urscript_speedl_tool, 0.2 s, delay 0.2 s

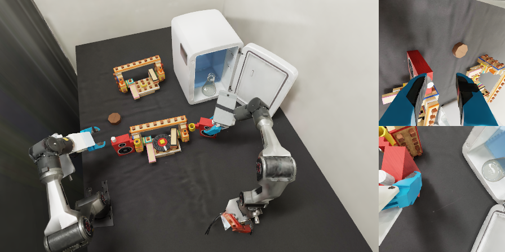R 104 919 537, -54 80 25, 28 -11 95, 35. L -369 840 441, 8 83 55, -40 -48 78, 45. Camera 1030, 1 86 51, 100 -1 0

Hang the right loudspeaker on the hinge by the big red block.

speedl(in_tool([-0.019, -0.006, 0.041, 0.01, 0.02, 0.02]), a=5) # right
rq_move(255) # right
speedl(in_tool([0.000, 0.000, 0.000, 0.00, 0.00, 0.00]), a=5) # left
rq_move(167) # left
